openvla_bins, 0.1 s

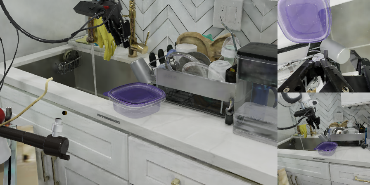R -56 -168 1304, 26 83 50, -57 -28 77, 46. Camera 557, 0 -92 -39

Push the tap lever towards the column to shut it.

126 121 136 132 122 124 107
